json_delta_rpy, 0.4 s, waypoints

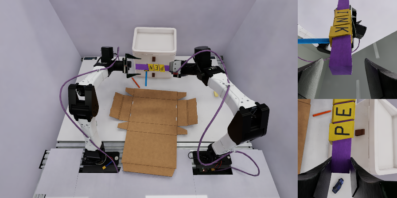R 424 -86 261, 40 84 -37, 73 -4 68, 30. L 424 85 278, 0 -100 -7, 73 -5 68, 75. Camera -117 27 853, 51 1 -86, 0 -100 -2

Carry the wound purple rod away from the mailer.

{"right": {"position": {"x": -1.5, "y": -0.3, "z": 2.9}, "rotation": {"roll": 0.0, "pitch": -0.5, "yaw": 0.0}, "grip": 0.00}, "left": {"position": {"x": 0.0, "y": 0.0, "z": 0.7}, "rotation": {"roll": -0.1, "pitch": -0.1, "yaw": -0.1}, "grip": 0.93}}
